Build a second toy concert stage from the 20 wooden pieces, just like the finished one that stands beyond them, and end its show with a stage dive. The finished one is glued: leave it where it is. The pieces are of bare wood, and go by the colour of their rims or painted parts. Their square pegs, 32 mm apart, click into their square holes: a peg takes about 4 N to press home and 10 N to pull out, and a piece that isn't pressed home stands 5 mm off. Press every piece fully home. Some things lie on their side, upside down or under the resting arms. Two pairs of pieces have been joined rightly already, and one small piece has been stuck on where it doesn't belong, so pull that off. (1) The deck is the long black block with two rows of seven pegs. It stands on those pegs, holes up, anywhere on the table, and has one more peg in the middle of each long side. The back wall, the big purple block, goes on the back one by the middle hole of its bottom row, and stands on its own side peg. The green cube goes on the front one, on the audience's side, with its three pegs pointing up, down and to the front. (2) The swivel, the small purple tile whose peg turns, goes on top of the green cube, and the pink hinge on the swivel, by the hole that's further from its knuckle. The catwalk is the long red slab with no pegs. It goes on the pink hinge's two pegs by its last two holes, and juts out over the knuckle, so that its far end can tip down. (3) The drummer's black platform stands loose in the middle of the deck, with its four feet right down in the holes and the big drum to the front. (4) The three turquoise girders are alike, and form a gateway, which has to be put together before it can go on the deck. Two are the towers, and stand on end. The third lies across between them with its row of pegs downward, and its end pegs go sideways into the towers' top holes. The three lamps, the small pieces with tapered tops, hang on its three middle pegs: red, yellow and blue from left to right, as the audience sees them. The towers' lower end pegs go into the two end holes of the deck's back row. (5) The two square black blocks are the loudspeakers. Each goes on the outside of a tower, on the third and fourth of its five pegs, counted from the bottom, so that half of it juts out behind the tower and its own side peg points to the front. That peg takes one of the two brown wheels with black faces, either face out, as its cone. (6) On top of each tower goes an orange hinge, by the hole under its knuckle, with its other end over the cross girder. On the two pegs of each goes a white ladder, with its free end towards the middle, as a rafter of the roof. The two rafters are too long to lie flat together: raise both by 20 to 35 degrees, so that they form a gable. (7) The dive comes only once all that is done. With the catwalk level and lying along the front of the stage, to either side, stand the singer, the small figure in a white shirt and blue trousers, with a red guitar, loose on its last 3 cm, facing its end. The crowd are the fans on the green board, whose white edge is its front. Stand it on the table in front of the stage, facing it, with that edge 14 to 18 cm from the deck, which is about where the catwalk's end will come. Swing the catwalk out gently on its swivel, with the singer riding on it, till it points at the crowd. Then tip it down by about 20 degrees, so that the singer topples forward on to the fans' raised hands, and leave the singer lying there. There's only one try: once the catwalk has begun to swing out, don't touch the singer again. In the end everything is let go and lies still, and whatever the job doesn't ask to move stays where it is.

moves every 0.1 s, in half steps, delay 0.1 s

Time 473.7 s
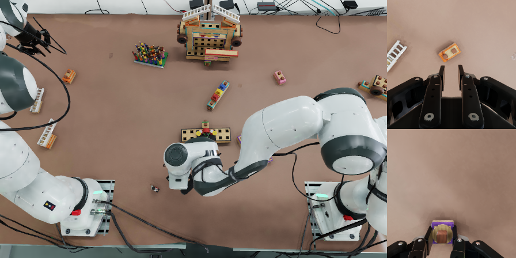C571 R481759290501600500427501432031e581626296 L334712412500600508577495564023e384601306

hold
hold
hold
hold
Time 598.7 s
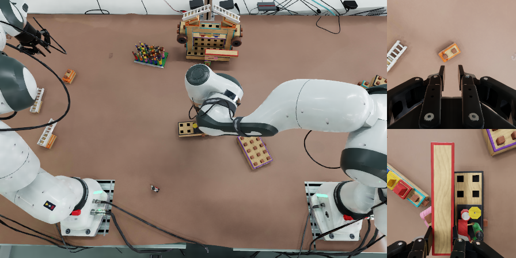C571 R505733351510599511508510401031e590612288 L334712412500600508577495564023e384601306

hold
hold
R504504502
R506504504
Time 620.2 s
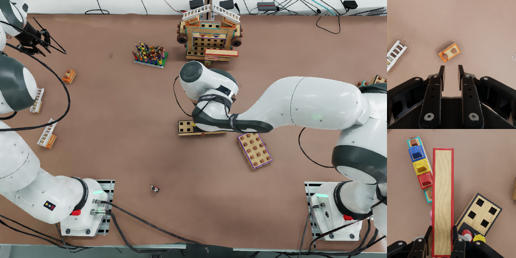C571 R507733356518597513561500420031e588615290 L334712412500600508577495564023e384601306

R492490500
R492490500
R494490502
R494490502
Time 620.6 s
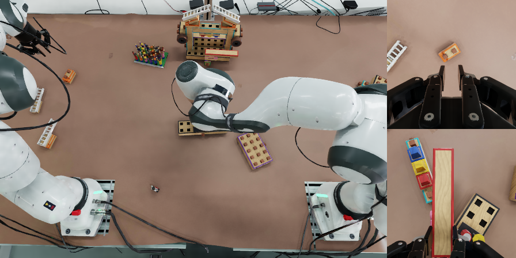C571 R507733355521597512560497420031e587616290 L334712412500600508577495564023e384601306

R494490502
R494490502
R494490500
R494490502
R494490502
R496490502
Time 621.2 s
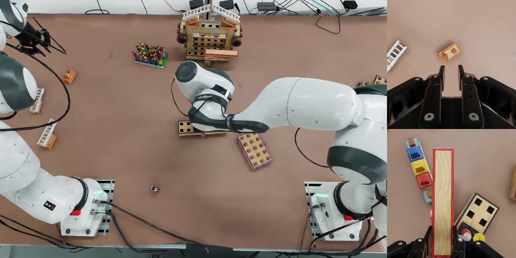C571 R507733355521597513559498420031e586616290 L334712412500600508577495564023e384601306

R498490502
R500490502
R502490504
R504492504
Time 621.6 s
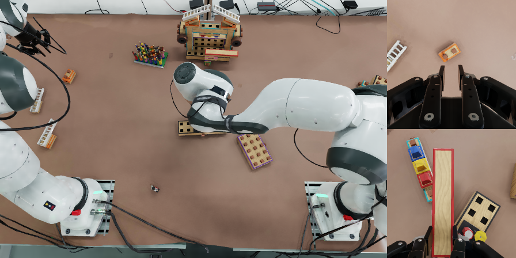C571 R506733355521597514559499419031e586617290 L334712412500600508577495564023e384601306

R504494502
R506494500
R504496498
R504496498
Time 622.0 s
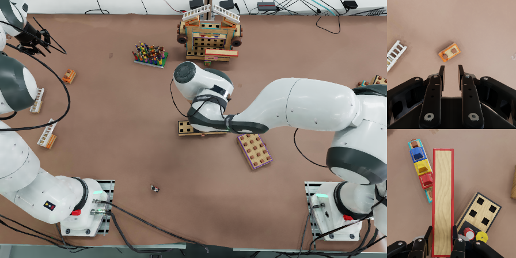C571 R506732356521597514559499419031e586617290 L334712412500600508577495564023e384601306

R504496496
R504496496
R502496498
R502496498
R502496498
R502496498
R502496498
R502496498
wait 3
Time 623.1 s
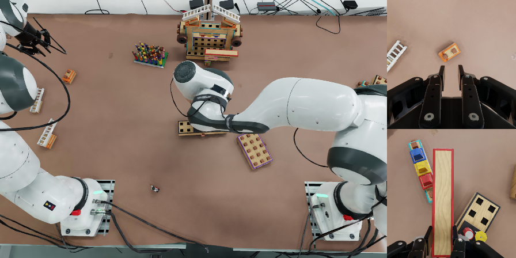C571 R506731356521597514559499419031e586616289 L334712412500600508577495564023e384601306

R502502498
R502502498
R500502500498496496490
R498502500498494490490
R492500502500492486490
R482500508500492486490
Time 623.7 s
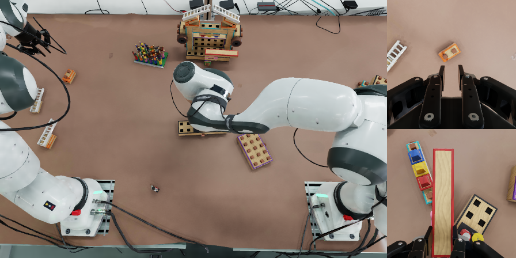C571 R508731355524596514560497420031e586616289 L334712412500600508577495564023e384601306

R476506510500494490490
R476518514500496494490
R478524516
R482526516
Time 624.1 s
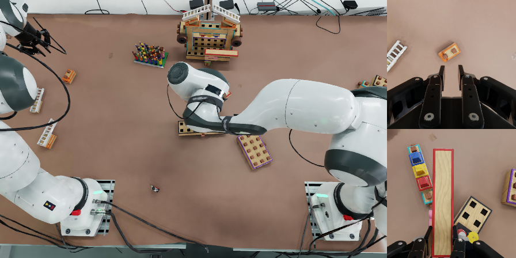C571 R507729354528595514561494421031e585617289 L334712412500600508577495564023e384601306

R482524516
R482522516
R484520516
R484518516
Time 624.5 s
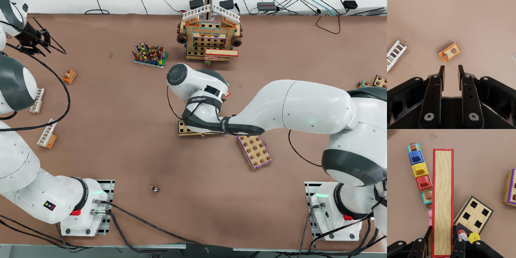C571 R507731354528595514562493421031e584618289 L334712412500600508577495564023e384601306

R486518516
R488518516
R490518514
R490518514
R492518512
R494518512
R496518512
R498518510
R498520510
R498518508
R498518508
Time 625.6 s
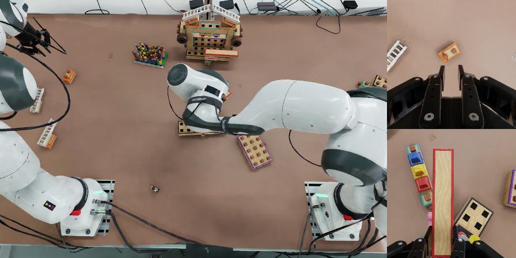C571 R508731354529595514561493421031e584619289 L334712412500600508577495564023e384601306

R498516508
R498516508
R496514510
R494512510
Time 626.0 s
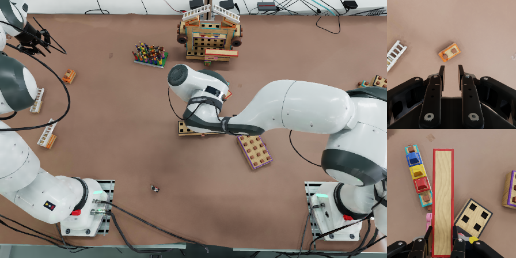C571 R509732354530594514561492421031e584619289 L334712412500600508577495564023e384601306

R492512510
R492512508
R494512508
R496510506
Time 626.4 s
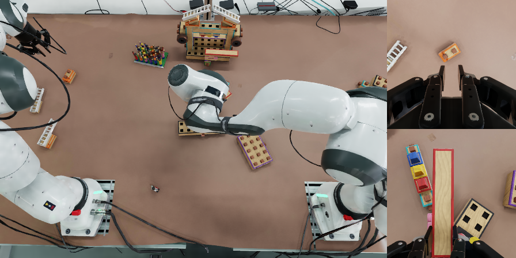C571 R508732355529595514562493422031e584619289 L334712412500600508577495564023e384601306

R496510506
R496510506
R498510504
R500508502
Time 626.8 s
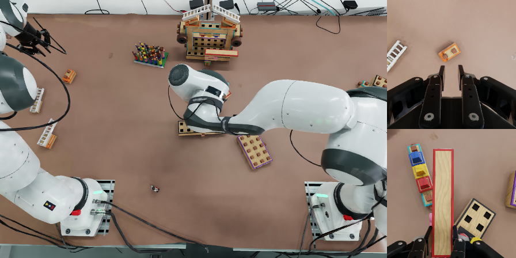C571 R508732355528595515562494422031e584619289 L334712412500600508577495564023e384601306

R500508500
R500508500
R500508500
R500508500
R500508500
R500508500
R500508500
R500508500
R498508500
R500502498
R500498496
R498496498502500500490
R498494498502500502490
R496494498504500506490
R494494498506500508490
R496494496506500508490
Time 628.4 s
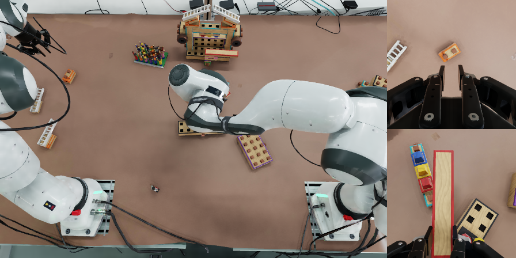C571 R507733357526595516563496423031e584619290 L334712412500600508577495564023e384601306

R498492494506502508490
R502488492506502508490
R500482494506504508490
R502480490504504508490
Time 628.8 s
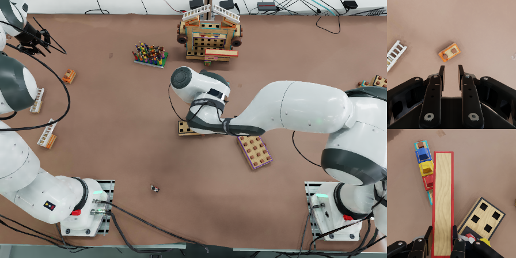C571 R506735357524595518564498424031e584619290 L334712412500600508577495564023e384601306

R502480488504506506490
R502480488504506506490
R502480488504506504490
R502480488502504504490
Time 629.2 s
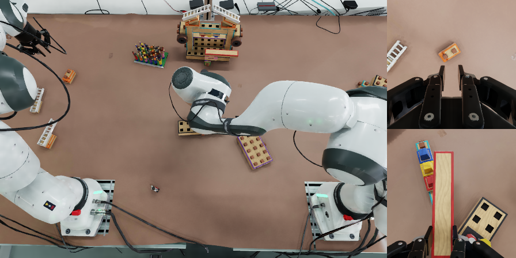C571 R506735358523596519564500423031e585618289 L334712412500600508577495564023e384601306

R502480488
R502480490
R502484492
R504486494
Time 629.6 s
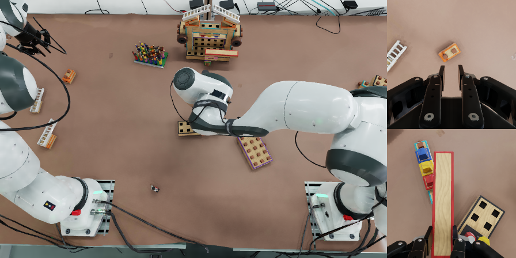C571 R506734357521596519563502422031e586617289 L334712412500600508577495564023e384601306

R504492496
R504496498
R504500502
R504502504
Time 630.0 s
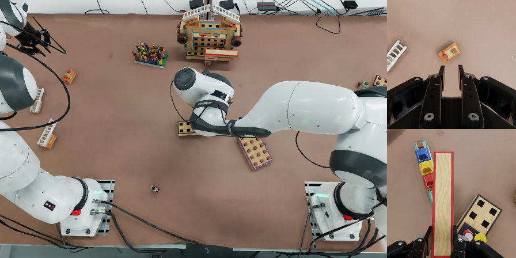C571 R506732356521596519563502422031e587615288 L334712412500600508577495564023e384601306

R504502504
hold
hold
hold
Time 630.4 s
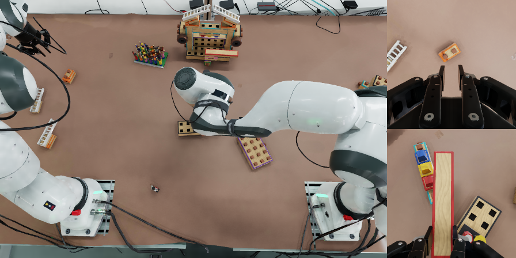C571 R507732356521596519563502422031e587615288 L334712412500600508577495564023e384601306

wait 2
R496500502
R494502502502498498490
R492502504504498496490
R490502506504498496490
R486504508504498496490
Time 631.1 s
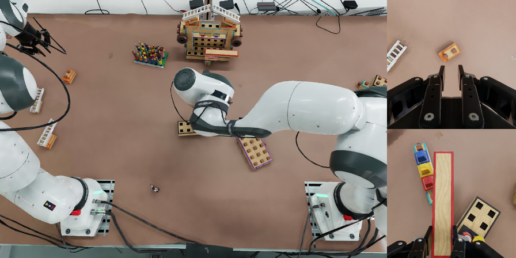C571 R507732355522595520564501423031e586615288 L334712412500600508577495564023e384601306

R488504510
R488508510
R490508510
R490508510
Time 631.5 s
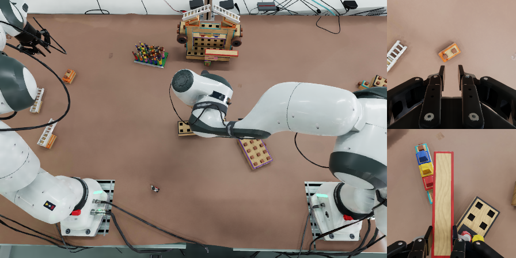C571 R506731355523595521564501423031e586616287 L334712412500600508577495564023e384601306

R492508510
R492508510
R492508510
R494506506
R496504504
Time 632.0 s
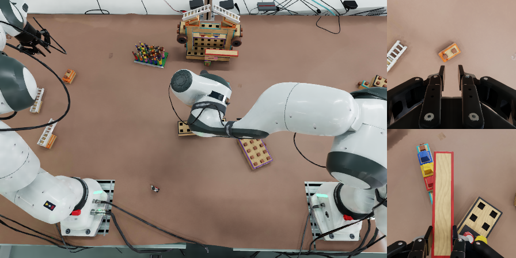C571 R505732356523595521564501423031e585617288 L334712412500600508577495564023e384601306

hold
hold
hold
hold
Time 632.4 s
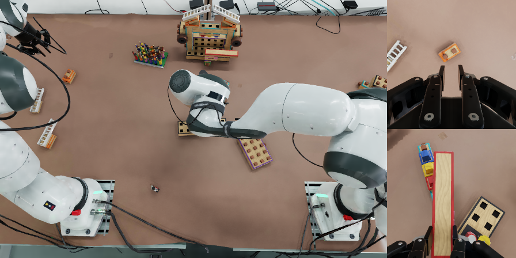C571 R505733357524595522564502423031e584617288 L334712412500600508577495564023e384601306

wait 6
R504498496
R504498496
R506498496
R506500494
R506500494
R506500494
R506500494
R506498494
R506498496
R506498496
R506498496
R504496498
hold
hold
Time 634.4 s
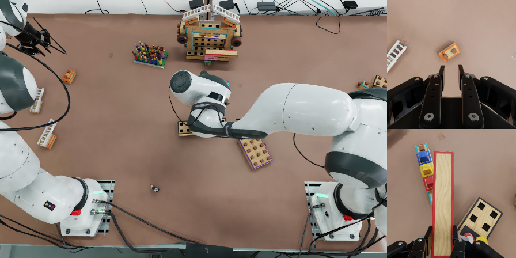C571 R506733356524595521564501423031e585617288 L334712412500600508577495564023e384601306

hold
R496500502
R496502502
R496502500
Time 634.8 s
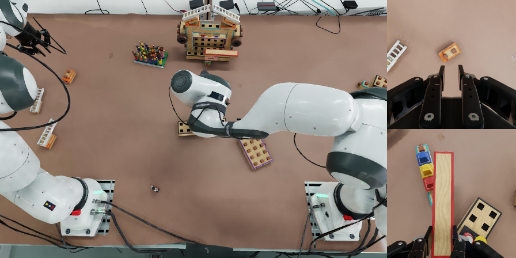C571 R506732356524595521564501423031e585616288 L334712412500600508577495564023e384601306

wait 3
R498502502
R498504502
R498504502
R496504502
R498504502
R498504502
R498504502
R498504502
R498504502
R498504502
R498504502
R498504502
R498504502
R498502502
R498500502
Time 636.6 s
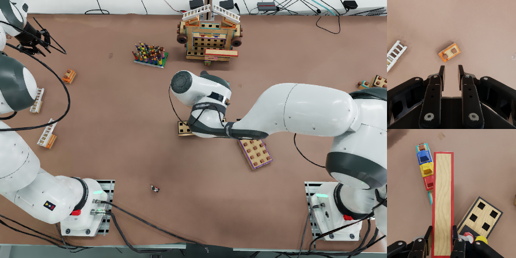C571 R506733356523595522564502423031e585617288 L334712412500600508577495564023e384601306

R496500502
R498498502
R496498504
R496498504
R496498504
R496500504
R498500504
hold
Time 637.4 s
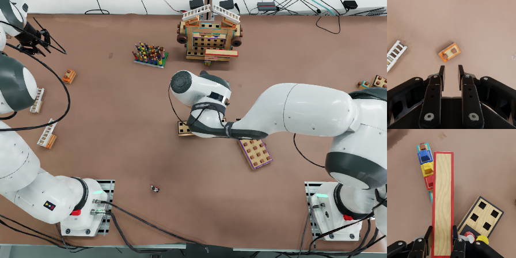C571 R505733356523595522564502423031e585617288 L334712412500600508577495564023e384601306

hold
hold
hold
hold
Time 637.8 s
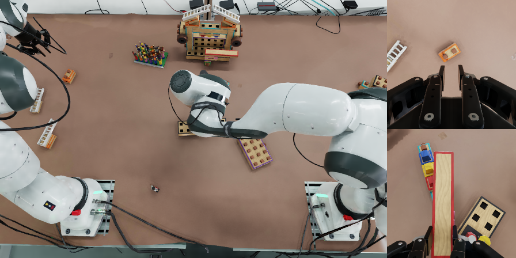C571 R505733357524595522564502423031e585617288 L334712412500600508577495564023e384601306

hold
R502500496
R502500496
R502500496
R502500496
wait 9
R500502496
R500502496
R502504498
R502506498
R502506498
R502504498
R502504500
R502504500
R502504500
R502504498
R502504500
R502504500
R502504500
R502504500
R502504500
R502504500
R502504498
R502506500
R502508500
R502508500
R502510500
R502510500
R502510500
R502510500
R502510500
R502510500
R502510500
R502510500
R502510500
R502510500
R502510500
R502510500
R502510500
R502510500
R502508498502500498490
R502506498
R502506498504500496490
R504504498506500494490
R504504500506500494490
R504504500506500494490
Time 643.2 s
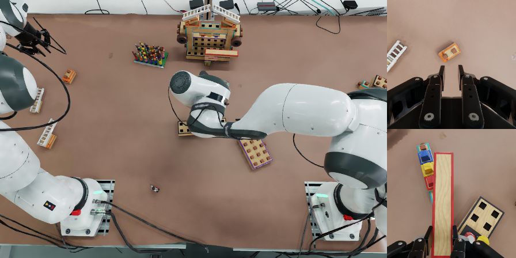C571 R505733356524594522565502424031e584617288 L334712412500600508577495564023e384601306

R506504500504502494490
R506504500504502494490
R506504502504502496490
R506504504
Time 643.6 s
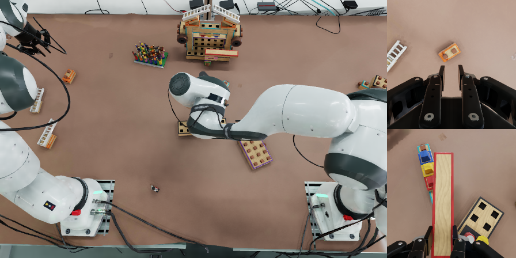C571 R505733356524594523565502424031e584617287 L334712412500600508577495564023e384601306

R506506504
R508506504
R508506504
R508506506
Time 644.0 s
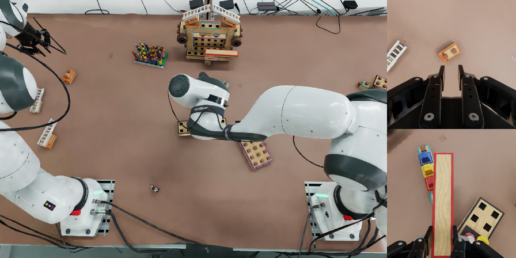C571 R506733356525594524564503423031e584617287 L334712412500600508577495564023e384601306

R508506506
R508506506
R508506506
R508506506
R508506506
R508506506
R508506506
R508506506
R508506506
R508506506
R508506506
R508506506
R508506506
R508506506
R508506506
R508506506
R508504506
R508504506
R508504506
R508502506
R510502506
R508502508
R508502508
R508502506
R508502506
R508502506
R506502506
R504504504
R502504502
hold
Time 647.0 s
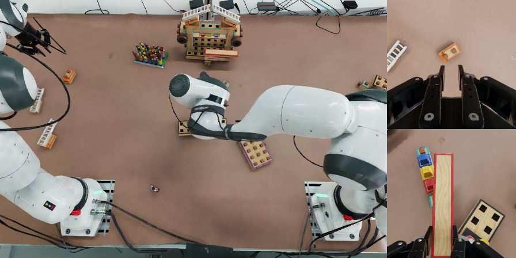C571 R507734357526593524564502423031e584617287 L334712412500600508577495564023e384601306

R494492502
R494492502
R494492502
R494492502
R494492502
R496492502
R496492502
R496494502
R496494502
R496494502
R496494502
R498494502
R498494500
R498496500
R498496500
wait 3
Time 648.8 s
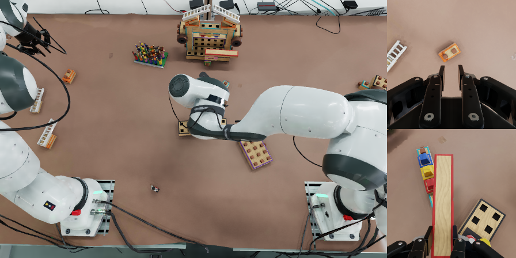C571 R506734357526593524564502423031e584618287 L334712412500600508577495564023e384601306

hold
R502498498498504500490
R502500498498510500490
R504500496498518500490
R504504496498524502490
R502508494496528502490
R502512492496530504490
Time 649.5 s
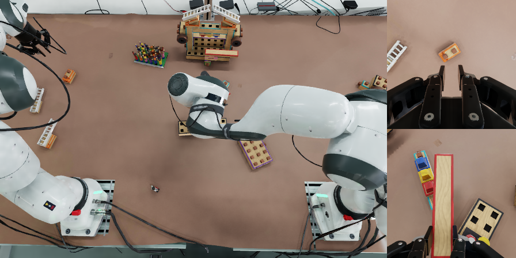C571 R507732357528593524559503419031e584618287 L334712412500600508577495564023e384601306

R500514490494532504490
R496516488494532504490
R496518490494532504490
R494520490494532504490
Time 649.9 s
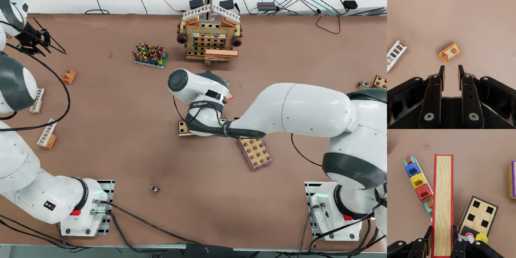C571 R509731356530594519545504411031e584618288 L334712412500600508577495564023e384601306

R494522492494532504490
R492522492494532502490
R492522492496532502490
R490522492496530502490
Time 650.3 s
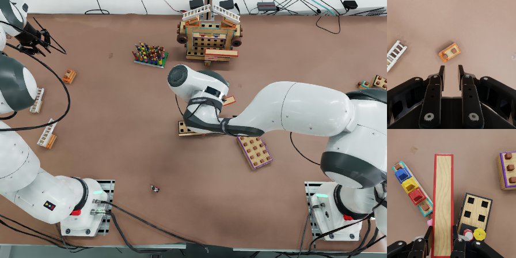C571 R509731356531594515531504405031e583619288 L334712412500600508577495564023e384601306

R490522492496528502490
R490522492494526502490
R490520494494520502490
R490520494494518502490
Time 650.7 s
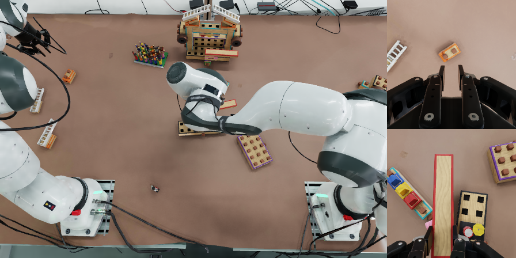C571 R509731355532594512521505402031e583620289 L334712412500600508577495564023e384601306

R490520496494512500490
R490520494494510500490
R488522494496506502490
R488522494496506502490
